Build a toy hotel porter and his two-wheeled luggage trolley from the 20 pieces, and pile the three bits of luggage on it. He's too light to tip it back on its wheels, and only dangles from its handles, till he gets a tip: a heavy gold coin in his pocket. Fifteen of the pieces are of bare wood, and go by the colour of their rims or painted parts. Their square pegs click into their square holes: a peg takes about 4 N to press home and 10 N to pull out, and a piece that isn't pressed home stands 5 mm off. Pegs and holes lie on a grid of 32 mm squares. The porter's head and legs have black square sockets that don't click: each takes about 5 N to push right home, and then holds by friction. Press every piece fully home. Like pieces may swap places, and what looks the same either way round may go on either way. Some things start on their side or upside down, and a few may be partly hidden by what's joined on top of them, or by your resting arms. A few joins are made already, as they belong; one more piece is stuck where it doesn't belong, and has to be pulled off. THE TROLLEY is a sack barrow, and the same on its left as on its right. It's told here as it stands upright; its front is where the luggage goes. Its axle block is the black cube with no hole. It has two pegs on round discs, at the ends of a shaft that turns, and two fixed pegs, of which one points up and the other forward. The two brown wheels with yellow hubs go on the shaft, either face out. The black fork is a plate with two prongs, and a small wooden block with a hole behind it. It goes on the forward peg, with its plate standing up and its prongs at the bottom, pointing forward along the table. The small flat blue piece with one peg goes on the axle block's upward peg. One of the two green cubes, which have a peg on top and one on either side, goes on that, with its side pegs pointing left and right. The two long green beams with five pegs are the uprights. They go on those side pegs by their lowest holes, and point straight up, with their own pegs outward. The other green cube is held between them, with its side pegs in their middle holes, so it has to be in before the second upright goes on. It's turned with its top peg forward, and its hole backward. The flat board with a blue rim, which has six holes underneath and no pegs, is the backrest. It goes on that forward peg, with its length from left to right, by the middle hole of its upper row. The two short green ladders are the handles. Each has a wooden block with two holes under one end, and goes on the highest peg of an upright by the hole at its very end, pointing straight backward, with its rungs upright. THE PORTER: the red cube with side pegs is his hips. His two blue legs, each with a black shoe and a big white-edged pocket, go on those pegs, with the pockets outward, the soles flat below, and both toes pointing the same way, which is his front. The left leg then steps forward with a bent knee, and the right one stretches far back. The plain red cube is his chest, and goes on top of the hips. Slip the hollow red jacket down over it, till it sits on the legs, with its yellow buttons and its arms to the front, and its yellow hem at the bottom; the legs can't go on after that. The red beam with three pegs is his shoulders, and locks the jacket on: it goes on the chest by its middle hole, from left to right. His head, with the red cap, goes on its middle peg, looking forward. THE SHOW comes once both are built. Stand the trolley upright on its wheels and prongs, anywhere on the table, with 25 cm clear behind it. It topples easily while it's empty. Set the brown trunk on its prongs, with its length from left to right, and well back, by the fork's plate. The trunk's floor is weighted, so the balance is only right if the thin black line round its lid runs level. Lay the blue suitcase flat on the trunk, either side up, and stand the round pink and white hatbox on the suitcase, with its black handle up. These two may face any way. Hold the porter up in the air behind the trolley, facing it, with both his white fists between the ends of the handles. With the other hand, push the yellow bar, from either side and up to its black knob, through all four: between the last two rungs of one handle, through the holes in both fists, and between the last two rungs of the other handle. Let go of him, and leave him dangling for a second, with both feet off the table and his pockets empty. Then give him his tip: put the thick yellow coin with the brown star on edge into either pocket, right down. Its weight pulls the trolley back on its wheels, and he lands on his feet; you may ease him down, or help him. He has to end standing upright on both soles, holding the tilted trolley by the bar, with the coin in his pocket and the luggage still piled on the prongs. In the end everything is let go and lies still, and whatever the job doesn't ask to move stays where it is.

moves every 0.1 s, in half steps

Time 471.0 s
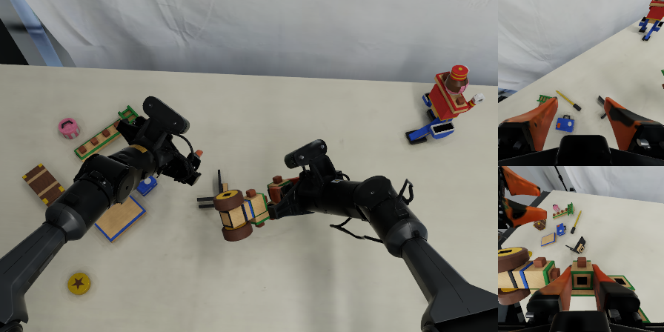C562 R513705344441569541574528561031 L468694366528571565577523441084

L502566508476534529500
L508566502475536525500
L512566497475538521500
L516566493477542515500
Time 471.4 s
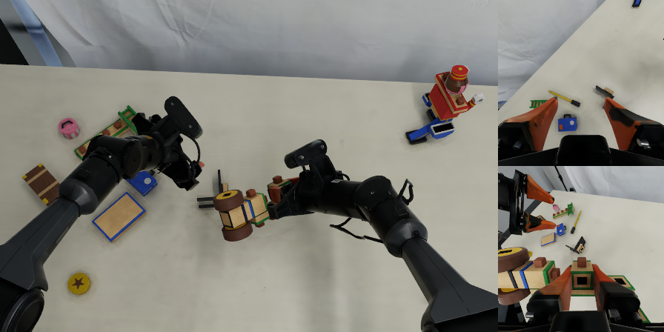C562 R513705344441569541574528561031 L470704367530582549559524423084

L516566491477542511500
L517566487478544507500
L521564485478544505500
L521564481478546501500
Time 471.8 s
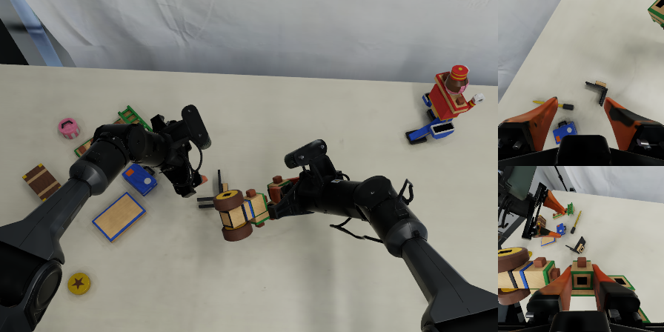C562 R513705344441569541574528561031 L474713365537588531536517408084

L521562481478544497500
L513546483484530497500
L511540485486526495500
L511534485488522493500
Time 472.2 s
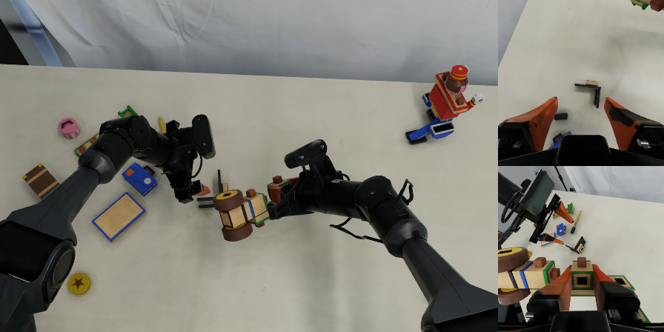C562 R513705344441569541574528561031 L477720363543589516517510402084

L509534487488522493500
L505530488490516495500
L506524492492510496500
L506522494494506498500
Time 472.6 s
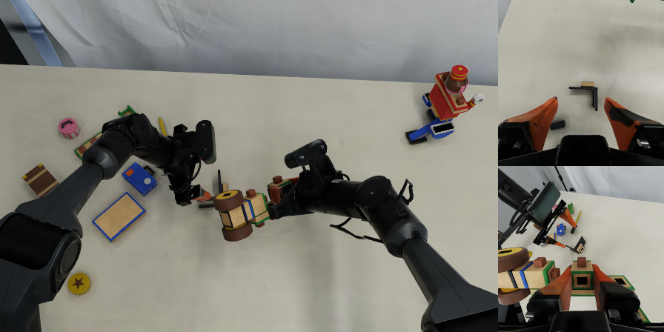C562 R513705344441569541574528561031 L478724361547588509508507401084

L508522494494502498500
L508524494494502498500
L510524493494502498500
L508520496494502498500
